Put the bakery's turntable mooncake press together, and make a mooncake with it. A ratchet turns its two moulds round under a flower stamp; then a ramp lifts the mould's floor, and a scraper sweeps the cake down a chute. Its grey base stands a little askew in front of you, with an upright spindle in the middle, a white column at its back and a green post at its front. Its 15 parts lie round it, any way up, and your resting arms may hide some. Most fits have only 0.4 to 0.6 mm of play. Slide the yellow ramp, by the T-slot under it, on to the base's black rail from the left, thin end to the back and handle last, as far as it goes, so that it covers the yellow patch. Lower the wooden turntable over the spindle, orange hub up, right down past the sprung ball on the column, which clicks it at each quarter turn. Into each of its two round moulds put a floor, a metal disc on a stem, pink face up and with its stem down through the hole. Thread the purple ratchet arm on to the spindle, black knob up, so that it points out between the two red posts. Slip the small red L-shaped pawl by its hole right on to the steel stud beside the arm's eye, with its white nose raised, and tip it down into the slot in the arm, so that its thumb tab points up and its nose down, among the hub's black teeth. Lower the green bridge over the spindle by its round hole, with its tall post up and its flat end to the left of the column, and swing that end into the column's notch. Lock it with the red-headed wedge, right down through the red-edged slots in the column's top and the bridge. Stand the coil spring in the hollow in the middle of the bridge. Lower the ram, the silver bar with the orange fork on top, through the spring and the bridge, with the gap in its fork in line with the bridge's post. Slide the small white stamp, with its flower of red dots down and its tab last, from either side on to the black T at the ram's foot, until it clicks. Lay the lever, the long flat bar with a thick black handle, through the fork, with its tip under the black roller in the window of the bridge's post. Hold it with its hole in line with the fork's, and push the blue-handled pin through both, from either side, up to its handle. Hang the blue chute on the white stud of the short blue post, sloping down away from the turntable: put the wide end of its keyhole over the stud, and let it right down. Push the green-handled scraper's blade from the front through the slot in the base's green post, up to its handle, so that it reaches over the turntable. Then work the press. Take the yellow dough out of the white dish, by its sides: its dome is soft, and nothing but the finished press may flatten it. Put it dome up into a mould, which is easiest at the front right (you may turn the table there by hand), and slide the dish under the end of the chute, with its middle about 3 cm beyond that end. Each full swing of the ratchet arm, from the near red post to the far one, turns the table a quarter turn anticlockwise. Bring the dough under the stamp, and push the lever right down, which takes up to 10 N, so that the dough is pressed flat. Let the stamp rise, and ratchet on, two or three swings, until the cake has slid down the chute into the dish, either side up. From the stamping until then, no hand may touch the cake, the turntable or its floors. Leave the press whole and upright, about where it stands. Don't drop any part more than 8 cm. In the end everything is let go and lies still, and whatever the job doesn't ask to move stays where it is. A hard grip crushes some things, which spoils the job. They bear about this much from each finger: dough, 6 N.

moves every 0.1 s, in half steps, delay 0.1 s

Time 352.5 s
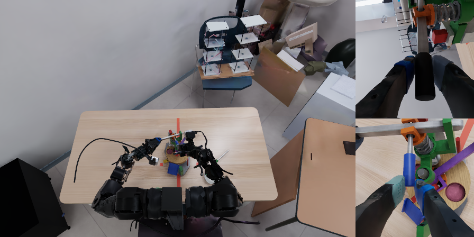C559 R494755368446568549584539538012e550736293 L471750378572522566479597490016e418728290

R495500510
R498500504
hold
hold
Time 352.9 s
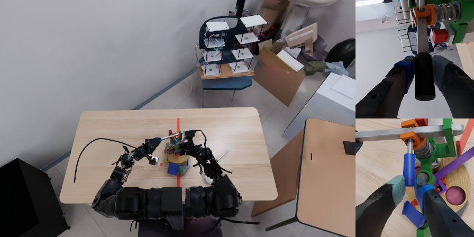C559 R493755369446568549584539538012e549736295 L471750378572522566479597490016e418728290

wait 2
L500500500498500500515
L500500500498502500515
L498500500500500500510
hold
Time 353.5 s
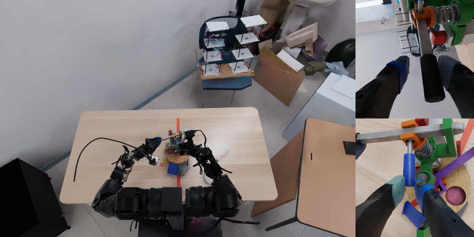C559 R493755369446568549584539539012e549736295 L471750378572523565479597489028e418728290

hold
hold
hold
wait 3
R498500506
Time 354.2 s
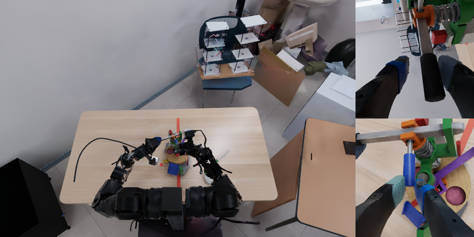C559 R493755369446568549584539539012e549736295 L471750378572523565479597489029e418728290

R495500512498502500490
R493500514
R491498514
R495500510
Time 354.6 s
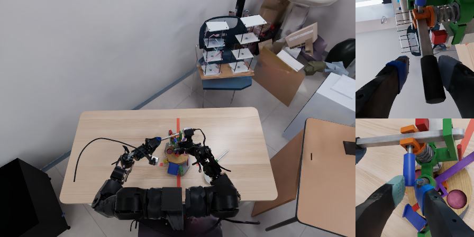C559 R492755371446568549584539538012e548736297 L471750378572523565479597489029e418728290

R495498510
R495498512
R495498510
R498500506
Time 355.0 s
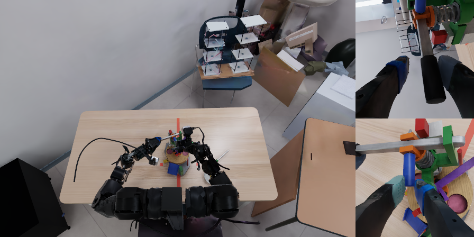C559 R491755373446569548584540538012e547736299 L471750378572523565479597489029e418728290

hold
hold
R500500500
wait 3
R500500500500500500516
R500500500500500500516
R500500500500500500512
